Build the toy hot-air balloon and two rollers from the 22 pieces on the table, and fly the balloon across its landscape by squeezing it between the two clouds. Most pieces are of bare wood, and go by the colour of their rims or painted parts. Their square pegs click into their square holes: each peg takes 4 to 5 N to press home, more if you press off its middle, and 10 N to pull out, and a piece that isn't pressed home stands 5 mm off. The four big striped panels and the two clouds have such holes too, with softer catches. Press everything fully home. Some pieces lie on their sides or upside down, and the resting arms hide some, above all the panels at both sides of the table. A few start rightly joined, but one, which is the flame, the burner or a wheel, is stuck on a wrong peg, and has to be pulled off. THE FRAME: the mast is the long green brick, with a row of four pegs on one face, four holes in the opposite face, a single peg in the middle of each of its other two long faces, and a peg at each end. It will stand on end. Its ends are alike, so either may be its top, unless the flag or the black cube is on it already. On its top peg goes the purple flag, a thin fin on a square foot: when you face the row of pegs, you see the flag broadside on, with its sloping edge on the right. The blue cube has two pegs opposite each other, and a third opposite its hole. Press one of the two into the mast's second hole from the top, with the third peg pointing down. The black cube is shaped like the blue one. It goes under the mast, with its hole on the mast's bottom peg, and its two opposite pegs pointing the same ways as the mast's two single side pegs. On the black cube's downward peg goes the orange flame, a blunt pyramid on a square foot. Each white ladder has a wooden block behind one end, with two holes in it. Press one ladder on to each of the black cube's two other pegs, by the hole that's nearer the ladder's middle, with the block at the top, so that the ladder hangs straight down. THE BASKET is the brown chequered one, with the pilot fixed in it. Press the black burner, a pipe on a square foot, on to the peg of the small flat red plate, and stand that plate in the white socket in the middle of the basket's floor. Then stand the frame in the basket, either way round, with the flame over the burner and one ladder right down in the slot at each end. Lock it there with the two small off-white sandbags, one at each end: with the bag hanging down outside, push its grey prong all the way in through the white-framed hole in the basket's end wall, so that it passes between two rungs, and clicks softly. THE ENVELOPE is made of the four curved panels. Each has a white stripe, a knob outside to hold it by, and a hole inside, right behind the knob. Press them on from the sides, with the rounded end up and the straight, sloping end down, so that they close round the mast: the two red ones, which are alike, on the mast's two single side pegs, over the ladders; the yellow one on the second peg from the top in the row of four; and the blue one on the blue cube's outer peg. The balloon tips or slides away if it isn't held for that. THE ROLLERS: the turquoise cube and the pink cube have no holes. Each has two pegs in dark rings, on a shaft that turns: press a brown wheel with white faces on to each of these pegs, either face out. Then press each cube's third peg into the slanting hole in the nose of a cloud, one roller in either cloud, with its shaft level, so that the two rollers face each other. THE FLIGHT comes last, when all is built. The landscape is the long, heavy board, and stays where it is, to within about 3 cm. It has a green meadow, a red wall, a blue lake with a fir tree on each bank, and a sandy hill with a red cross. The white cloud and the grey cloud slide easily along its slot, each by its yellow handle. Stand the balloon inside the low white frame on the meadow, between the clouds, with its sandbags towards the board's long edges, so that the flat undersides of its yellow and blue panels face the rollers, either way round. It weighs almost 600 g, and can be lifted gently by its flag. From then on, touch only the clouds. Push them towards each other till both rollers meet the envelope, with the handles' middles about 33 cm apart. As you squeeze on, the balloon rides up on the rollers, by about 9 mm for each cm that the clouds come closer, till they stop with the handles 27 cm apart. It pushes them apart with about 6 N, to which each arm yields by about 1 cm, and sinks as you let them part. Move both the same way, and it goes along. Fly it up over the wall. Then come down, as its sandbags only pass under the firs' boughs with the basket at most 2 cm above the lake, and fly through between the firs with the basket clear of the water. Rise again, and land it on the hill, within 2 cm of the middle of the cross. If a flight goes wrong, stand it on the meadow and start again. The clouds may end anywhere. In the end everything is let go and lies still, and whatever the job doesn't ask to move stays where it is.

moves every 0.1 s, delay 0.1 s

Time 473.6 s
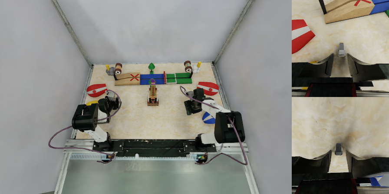C561 R578741351490595530595500531050 L434739379521540589597498477049

R500499502 L503503501
L503505500
L503505500
L503505500
L503505499
L503505499
L503505499
L503505499
L503505500
L503505500
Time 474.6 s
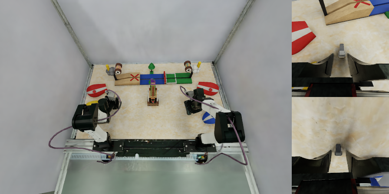C561 R578741351490595530595500531050 L434738379522540589597498477049

L502505500
L501502500
L501502501
hold
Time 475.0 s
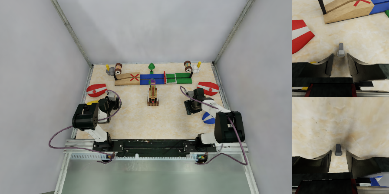C561 R578741351490595530595500531050 L434739379522541589597498477049

hold
hold
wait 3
R500500500500499500460 L501500500499500500460
R500500501500499500460 L501500500499500500460
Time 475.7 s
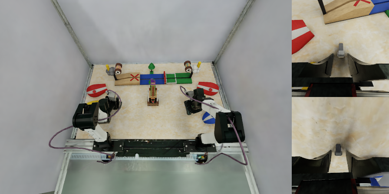C561 R578741351490595530595500531038 L435739379522540589597498477037

R500500501500500500463 L500501500499500500464
R500500500500500500477 L500500500499500500477
R500500501500500500477 L500500500499500500477
R500500500500500500477 L500500500499500500477
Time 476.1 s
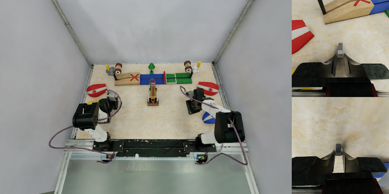C561 R578741351490595530595500531025 L435739379522540589597498477025

R500500500
R500499501
R500500500
hold
R500487501 L500488500
R499475501 L500477500
R500463501 L500466500
R499454504 L500458503
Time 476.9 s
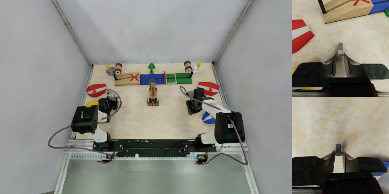C561 R578738351490595529595500531025 L435734379522541589597498477025

R498453503501493500490 L500464502500506500490
R497458499499485500490 L501473498498513501490
R490471503497478499490 L510486496496521501490
R483483510497474499490 L518492495497526501490
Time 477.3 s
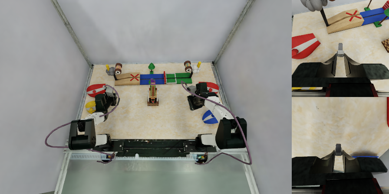C561 R577725354487594532592499540025 L435723380527540588596498471025

R478493517497472499490 L529498495499530501490
R474500522497470500490 L534502495500531501490
R473501524498470500490 L534506497501531501490
R473499527500471501490 L535506498502531500490
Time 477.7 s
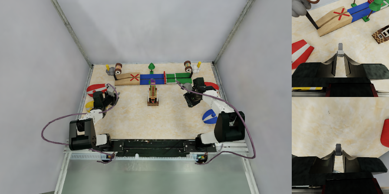C561 R571724361481595525579500562025 L442724378547543577586496449025

R473500527501471501490 L535504498503531500490
R473503526500471501490 L536502498505532499490
R480515517500474501490 L536501498505532499490
R487524509500477501490 L536502497505532499490
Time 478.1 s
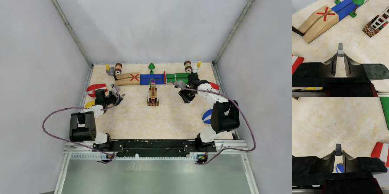C561 R564726369475595519560500580025 L450726378565544562571496429025

R492532502500484501490 L536503496504532499490
R494537500500490501490 L536504495504532498490
R495530498500494501490 L535505493503531498490
R495519499500497501490 L534506491502531497490
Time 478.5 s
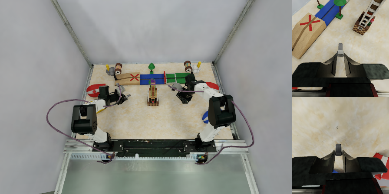C561 R564736369473595515550500586025 L460728378579544543549497413025

R495507502 L534506490502531497490
R495502502 L533506490502531496490
R495503499 L532509489501531496490
R495503497 L531510487500530495490
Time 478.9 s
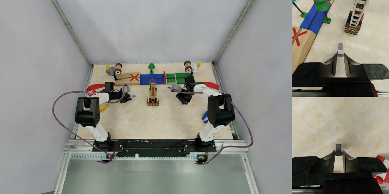C561 R563736371473595517550499587025 L469730378587545522525499403025

R496503497 L531512486499524495490
R496503497 L529511485499518494490
R495503496 L525509485498512494490
R496503496 L521505491499508493490
